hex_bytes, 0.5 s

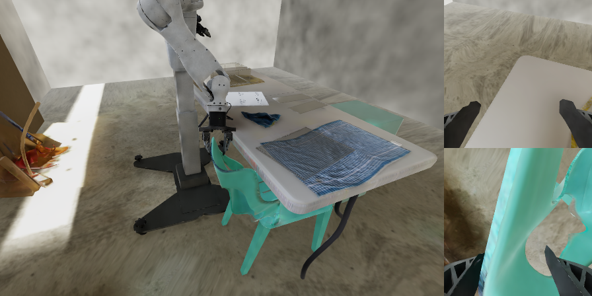R -21 482 699, -2 91 -41, 97 12 22, 57. L -126 174 1911, 60 56 57, 70 -1 -72, 82. Camera 471, 0 55 84, 100 0 0

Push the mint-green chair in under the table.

7FF8207FD7FB804802532800800800800800800000
